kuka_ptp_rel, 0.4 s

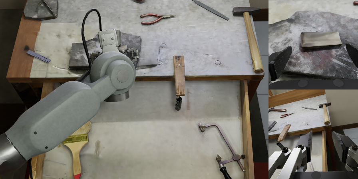R joints -91 68 59 137 49 -38 1, 453 -313 142, 95 11 -28, 4 -97 -22, 35. L joints -6 -68 42 -74 -105 24 -64, 749 102 33, 69 9 -72, 13 -99 0, 84. Camera 117 -9 859, 52 5 -85, 2 -100 -5

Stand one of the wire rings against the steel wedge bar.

R: PTP_REL {A1 19.91, A2 13.15, A3 -15.02, A4 -3.17, A5 16.67, A6 -2.42, A7 39.99}
R: GRIP(29.3)
L: PTP_REL {A1 0.98, A2 11.21, A3 0.72, A4 -14.09, A5 -0.34, A6 -0.52, A7 1.62}
L: GRIP(84.0)
